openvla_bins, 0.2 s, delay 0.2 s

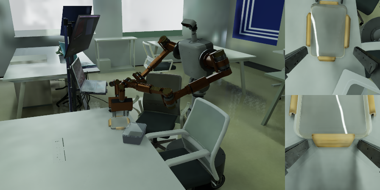R -199 166 2110, 6 98 -17, -99 4 -13, 84. L -157 151 1911, -6 74 67, 98 -7 17, 84. Camera 896, 0 -94 -34

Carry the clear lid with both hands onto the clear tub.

128 128 127 128 128 128 176 128 128 128 128 128 128 254
